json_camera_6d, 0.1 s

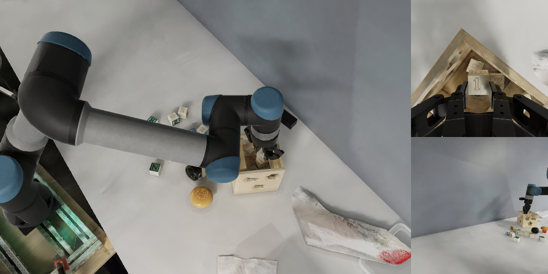R 172 45 1111, 9 44 89, 69 61 -38, 28. Camera 1089, 0 -53 -85
{"arm": {"position": [0.172, 0.045, 1.111], "rotation": [0.714, -0.654, 0.249, 0.693, 0.614, -0.378], "gripper": 0.028}}

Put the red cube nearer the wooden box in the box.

{"arm": {"position": [0.173, 0.054, 1.132], "rotation": [0.703, -0.682, 0.202, 0.698, 0.607, -0.380], "gripper": 0.012}}
